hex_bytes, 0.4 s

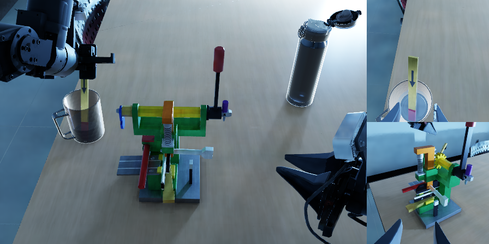R 153 404 370, -82 12 55, 56 5 83, 27. L -202 395 622, 1 60 80, 100 0 -1, 29. Camera 600, 0 65 76, 100 0 0

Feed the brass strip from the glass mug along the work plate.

800800800800800800AB880278793C7F57A580AA67
